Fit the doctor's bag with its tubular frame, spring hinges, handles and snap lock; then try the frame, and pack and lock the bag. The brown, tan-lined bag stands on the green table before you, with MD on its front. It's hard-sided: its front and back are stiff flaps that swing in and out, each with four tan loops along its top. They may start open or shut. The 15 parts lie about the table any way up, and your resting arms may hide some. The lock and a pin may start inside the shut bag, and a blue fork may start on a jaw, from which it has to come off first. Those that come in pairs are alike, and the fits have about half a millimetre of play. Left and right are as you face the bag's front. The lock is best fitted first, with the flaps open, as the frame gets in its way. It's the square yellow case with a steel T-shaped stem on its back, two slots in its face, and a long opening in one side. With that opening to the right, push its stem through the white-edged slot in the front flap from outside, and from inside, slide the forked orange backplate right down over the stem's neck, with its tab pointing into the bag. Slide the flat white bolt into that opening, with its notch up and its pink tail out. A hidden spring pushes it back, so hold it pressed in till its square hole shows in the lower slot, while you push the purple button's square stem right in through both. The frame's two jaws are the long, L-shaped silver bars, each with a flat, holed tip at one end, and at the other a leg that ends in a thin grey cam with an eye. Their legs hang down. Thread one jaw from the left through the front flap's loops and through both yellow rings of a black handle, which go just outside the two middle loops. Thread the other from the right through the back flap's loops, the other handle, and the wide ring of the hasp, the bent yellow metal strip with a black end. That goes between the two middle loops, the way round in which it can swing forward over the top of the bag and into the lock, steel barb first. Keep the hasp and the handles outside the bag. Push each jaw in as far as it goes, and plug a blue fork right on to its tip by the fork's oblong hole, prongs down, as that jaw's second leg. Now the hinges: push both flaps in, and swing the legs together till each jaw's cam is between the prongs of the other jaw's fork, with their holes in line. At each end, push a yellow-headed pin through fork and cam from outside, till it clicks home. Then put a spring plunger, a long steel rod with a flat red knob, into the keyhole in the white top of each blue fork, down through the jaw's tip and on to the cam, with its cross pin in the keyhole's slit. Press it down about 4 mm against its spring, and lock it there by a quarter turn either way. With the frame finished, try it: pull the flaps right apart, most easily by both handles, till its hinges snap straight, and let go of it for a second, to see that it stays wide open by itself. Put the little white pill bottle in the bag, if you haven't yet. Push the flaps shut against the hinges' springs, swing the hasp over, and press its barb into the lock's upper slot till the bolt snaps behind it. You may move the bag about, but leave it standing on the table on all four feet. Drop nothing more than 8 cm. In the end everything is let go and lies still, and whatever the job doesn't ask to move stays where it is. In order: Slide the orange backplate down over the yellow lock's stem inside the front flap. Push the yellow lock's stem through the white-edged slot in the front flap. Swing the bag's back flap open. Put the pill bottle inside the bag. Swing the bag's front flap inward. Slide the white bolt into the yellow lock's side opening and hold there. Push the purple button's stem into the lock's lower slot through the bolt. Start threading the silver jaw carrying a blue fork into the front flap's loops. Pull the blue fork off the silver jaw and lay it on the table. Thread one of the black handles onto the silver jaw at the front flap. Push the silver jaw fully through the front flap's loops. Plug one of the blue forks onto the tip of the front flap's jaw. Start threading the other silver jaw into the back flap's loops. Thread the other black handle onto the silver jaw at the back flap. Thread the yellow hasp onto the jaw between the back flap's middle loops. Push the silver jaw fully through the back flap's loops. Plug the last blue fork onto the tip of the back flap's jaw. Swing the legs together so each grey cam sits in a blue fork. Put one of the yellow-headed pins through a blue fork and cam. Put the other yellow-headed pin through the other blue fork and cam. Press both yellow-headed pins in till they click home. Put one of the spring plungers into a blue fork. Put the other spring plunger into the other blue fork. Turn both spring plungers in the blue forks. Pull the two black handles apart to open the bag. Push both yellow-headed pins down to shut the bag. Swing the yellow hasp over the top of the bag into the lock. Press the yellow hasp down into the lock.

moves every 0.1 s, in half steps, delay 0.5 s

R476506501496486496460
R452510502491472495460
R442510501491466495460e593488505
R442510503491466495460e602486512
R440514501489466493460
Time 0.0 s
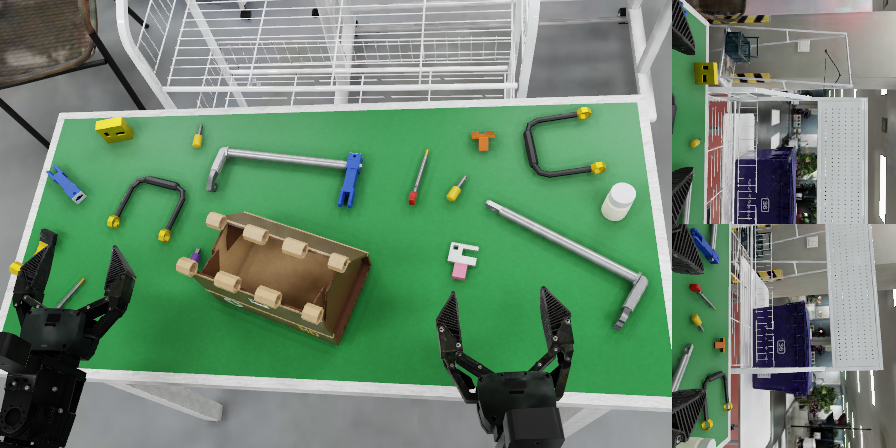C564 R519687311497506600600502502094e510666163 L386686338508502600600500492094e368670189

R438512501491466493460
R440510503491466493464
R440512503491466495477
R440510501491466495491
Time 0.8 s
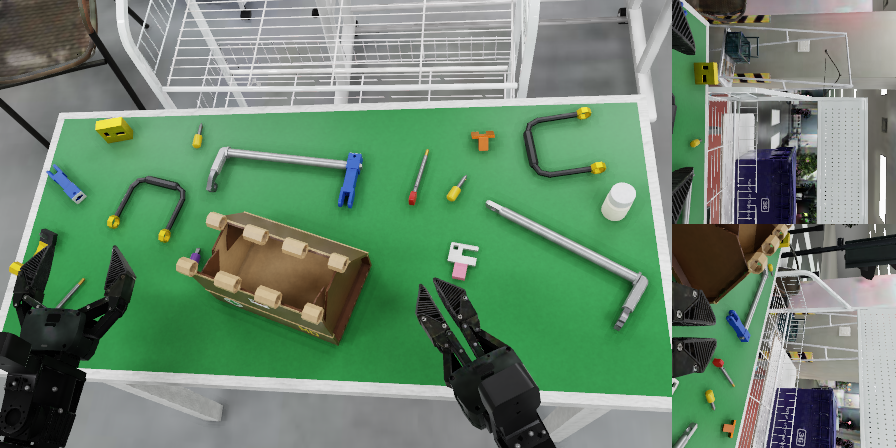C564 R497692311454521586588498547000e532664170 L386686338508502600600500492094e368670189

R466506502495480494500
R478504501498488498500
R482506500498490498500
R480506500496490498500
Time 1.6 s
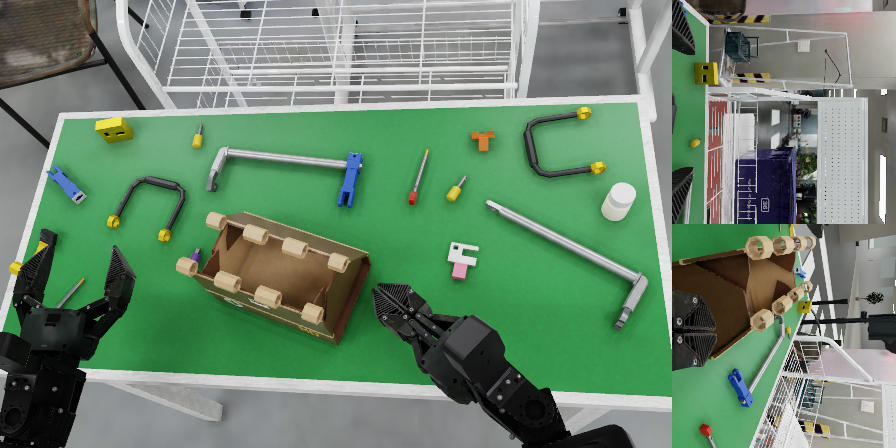C564 R483695311434531568571498570000e542665183 L386686338508502600600500492094e368670189

R484504500498492498500
R490504499498494498500
R498502500
hold
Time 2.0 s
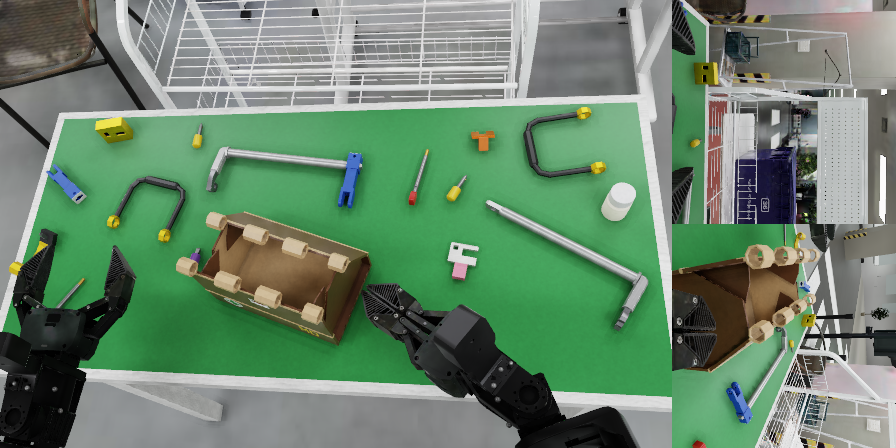C564 R479696311429533563566499575000e544666187 L386686338508502600600500492094e368670189

hold
hold
hold
R480502516
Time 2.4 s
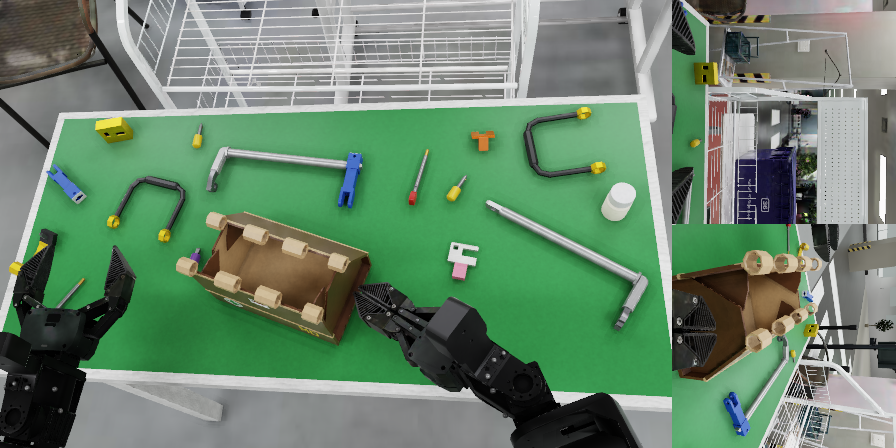C564 R477696311428534560563499577000e544666190 L386686338508502600600500492094e368670189

R462502535500500502500
R473500541
R495502541
R509506539
R513508539
R514510537
R516510538
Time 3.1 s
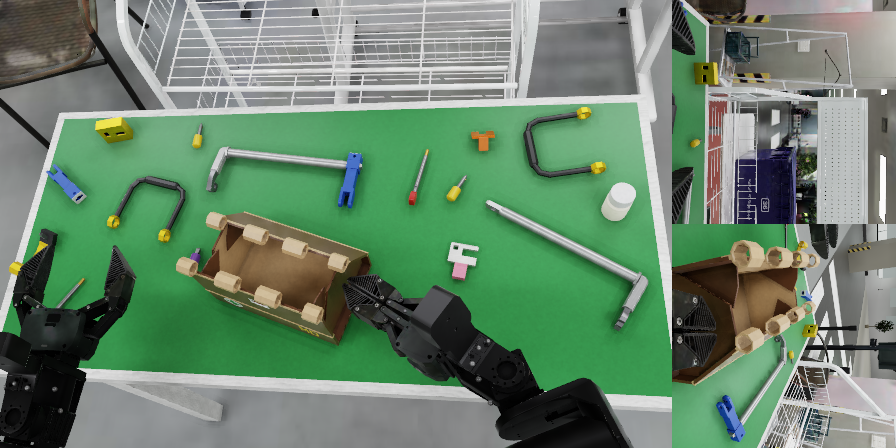C564 R473697316427534560563500578000e543668195 L386686338508502600600500492094e368670189

R510508537
R506502538
R500496536
R498496534
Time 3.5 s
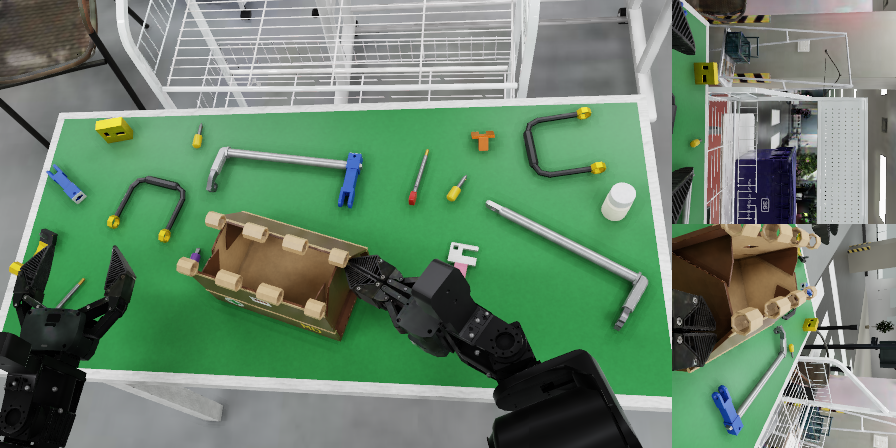C564 R475699323427534559563500578000e542670201 L386686338508502600600500492094e368670189

R496494535
R496494535
R496494533
R497494527
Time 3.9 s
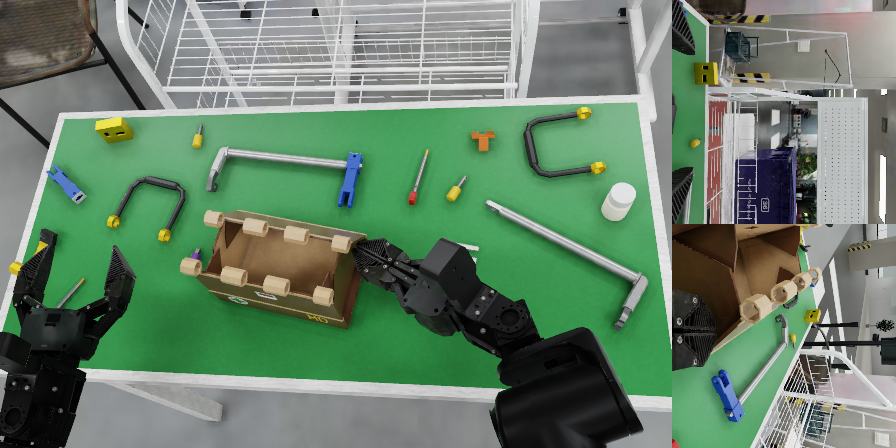C564 R476701330427534559563500577000e540671207 L386686338508502600600500492094e368670189

R494496521
R495496513
R493496511
R493498513
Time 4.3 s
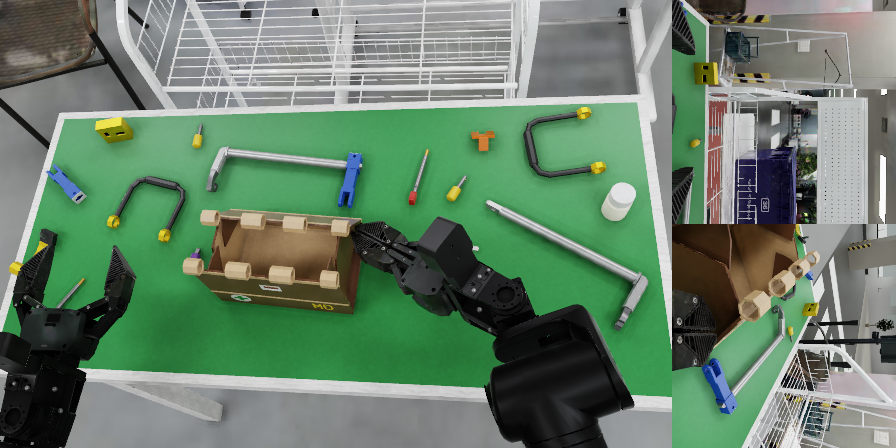C564 R476701336427534560563500577000e539672213 L386686338508502600600500492094e368670189

R494498515
R494498515
R495496511
R497496506
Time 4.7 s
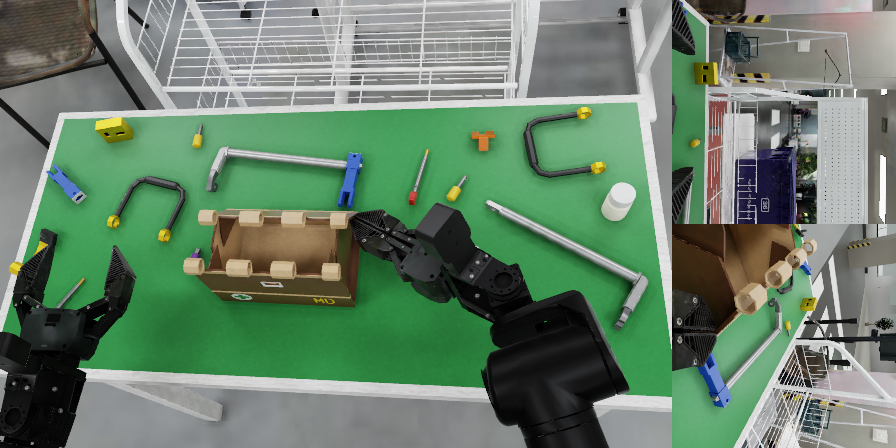C564 R476700339428534560564499577000e538672216 L386686338508502600600500492094e368670189

R496496502
R496496502
R496496502
R496496502
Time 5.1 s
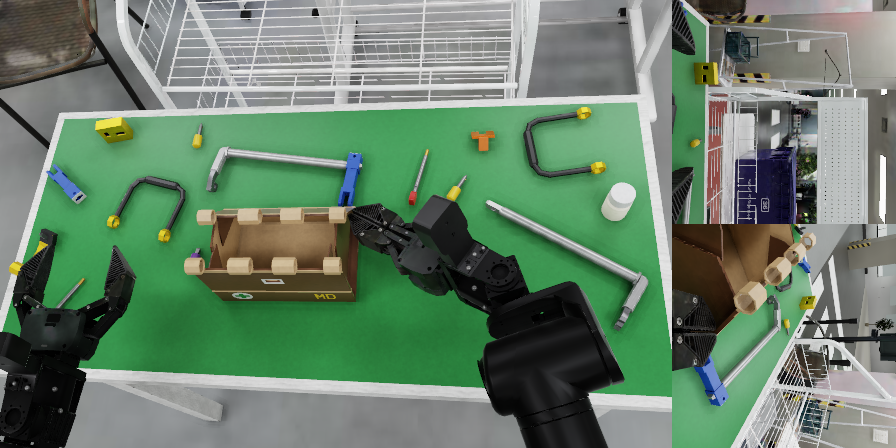C564 R475700341427534560563500577000e537672218 L386686338508502600600500492094e368670189

R498496502
R498496502
R498498502
R498498502
R498496500
R498496500
hold
hold
R498496500
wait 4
R517496490 L495508529490498499474
R536494482 L491514557482496500474
R552500478 L488502572482496502478e466514574
R551504486501498492536 L488504574482496500489e465512583
R546502497504496485536 L492508573480498500500
R547500505506494483531 L492510571480498500500
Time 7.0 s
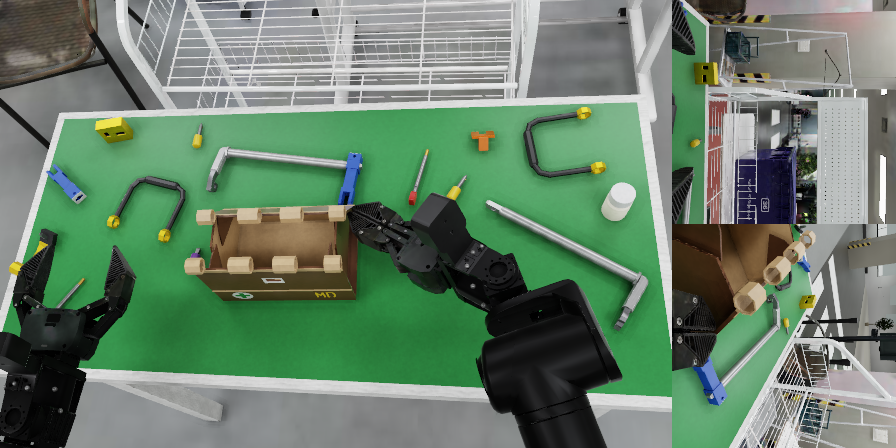C564 R475699341427533560563499578000e538672217 L386688339508506600600499492091e366670192

R535504508506492479514 L486508572478496503500
R530510513507490475505 L482510573476494501500
R517510510507490477500 L486506568480496500500
R519512512509490477500 L483510566478496501500
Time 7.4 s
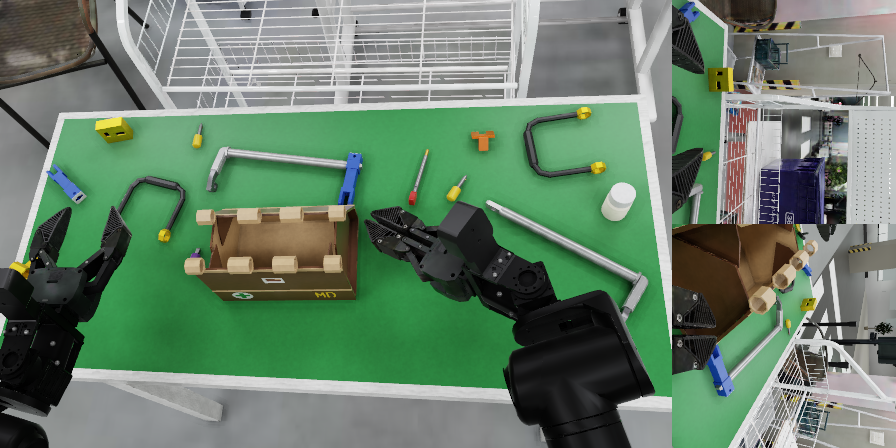C564 R484698338427535559561495579023e542670215 L383691353505521598600498495069e363673206

R519512512511486473500 L482516569474494501500
R517512510507490477500 L486506556480496500500
R519510512507490477500 L486510554478496499500
R521514512511486471500 L483524558468494500500
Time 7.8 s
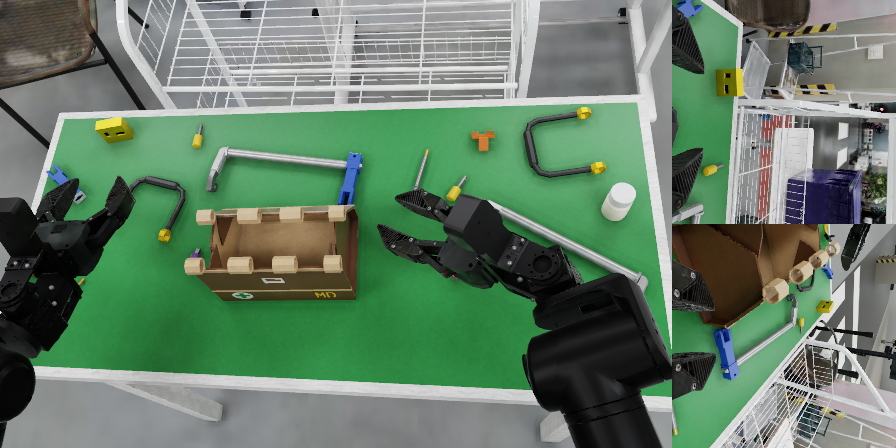C564 R489698340429542556554481582036e547666218 L381695367503537593600498498069e363674225

R519510510508492479500 L489508546480496500500
R517510510506492479500 L491506543480496500500
R524514513509486471500 L483528544470494499500
R528510519514484466500 L481518559466494500500
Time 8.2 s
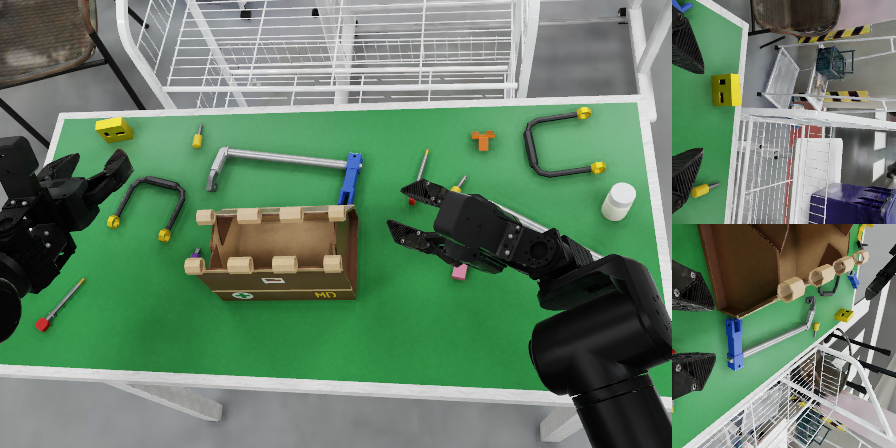C564 R491699342432550553542467585036e550663222 L378699378500554584600498502069e365671244

R528512517514484466500 L478522557464494500500
R526512515512484466500 L490512533480496500500
R528512517512486466500 L499500510494498501500
R526512517512486466500 L502506498
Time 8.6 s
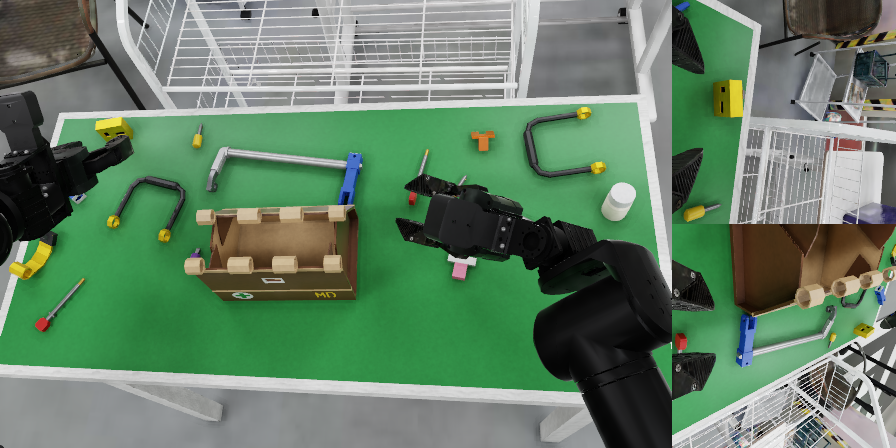C564 R494700345437558551527454585036e552660226 L374703387496569573600499506069e369662262

R526512515512484466500 Le490494501
R528510517514484466500 Le488494499
R530510517514486464500 L494498501
R528510517512486466500
